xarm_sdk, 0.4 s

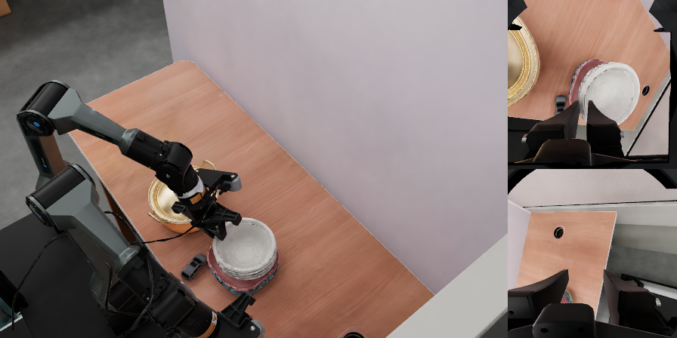R 121 -400 148, 37 -26 -89, -92 -20 -32, 59. L 232 -160 115, 17 -30 -94, 44 -83 35, 15. Camera -38 -667 1086, 36 49 -79, 81 -59 0
right.set_servo_cartesian([121.4, -400.0, 148.3, -160.2, -18.4, -84.0])
right.set_gripper_position(504)
left.set_servo_cartesian([232.5, -159.7, 114.7, 159.8, -0.3, 28.3])
left.set_gripper_position(131)

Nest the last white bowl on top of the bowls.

right.set_gripper_position(510)
left.set_servo_cartesian([220.8, -139.3, 170.5, 159.9, -0.4, 28.2])
left.set_gripper_position(513)
